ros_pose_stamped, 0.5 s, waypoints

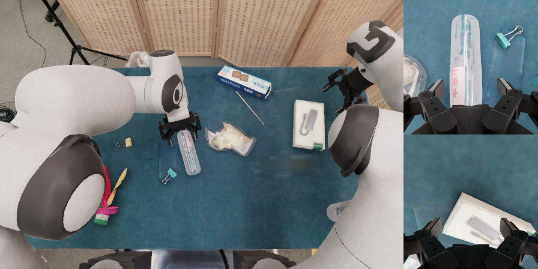R 594 -524 82, -11 32 -94, -95 -30 0, 85. L 455 19 52, -42 -11 -90, -27 96 1, 77. Camera 151 -47 873, 37 0 -93, -1 -100 0
right_pose: {position: {x: 0.5935, y: -0.5240, z: 0.0821}, orientation: {x: -0.795, y: 0.582, z: 0.140, w: 0.100}}
right_gripper: {position: 0.0847}
left_pose: {position: {x: 0.4553, y: 0.0192, z: 0.0520}, orientation: {x: 0.135, y: -0.965, z: 0.028, w: 0.224}}
left_gripper: {position: 0.0774}

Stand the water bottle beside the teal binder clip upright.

right_pose: {position: {x: 0.5938, y: -0.5235, z: 0.0821}, orientation: {x: -0.795, y: 0.582, z: 0.140, w: 0.100}}
right_gripper: {position: 0.0845}
left_pose: {position: {x: 0.4534, y: 0.0105, z: 0.0285}, orientation: {x: 0.130, y: -0.966, z: 0.031, w: 0.223}}
left_gripper: {position: 0.0773}
